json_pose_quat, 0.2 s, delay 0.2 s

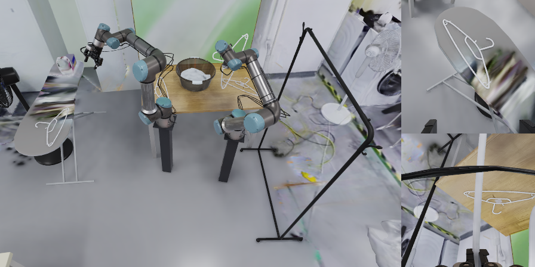R 179 -205 542, 61 -40 -68, 46 88 -11, 8. L 76 862 394, -33 41 -85, 37 88 28, 87. Camera -1387 -127 1539, 65 5 -76, 16 -98 7
{"right": {"position": [0.179, -0.205, 0.542], "rotation": [0.372, 0.196, 0.896, -0.144], "gripper": 0.008}, "left": {"position": [0.076, 0.862, 0.394], "rotation": [0.206, -0.158, -0.949, -0.180], "gripper": 0.087}}

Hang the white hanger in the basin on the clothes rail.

{"right": {"position": [0.079, -0.347, 0.533], "rotation": [0.508, 0.336, 0.788, -0.083], "gripper": 0.000}}
